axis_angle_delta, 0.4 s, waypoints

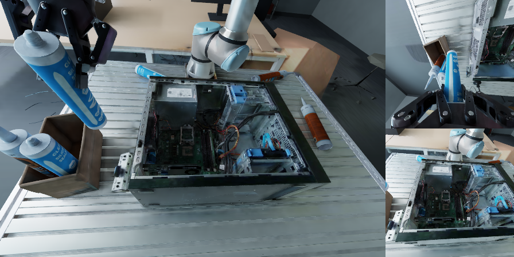R 515 -304 319, 57 -19 -80, 12 98 -15, 48. Camera 737 -123 486, -60 11 -80, 5 99 10

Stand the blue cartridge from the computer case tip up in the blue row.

position: -0.2 -9.0 -1.1; rotation: 0.34 -0.79 -0.52 17.2; gripper: 3.6
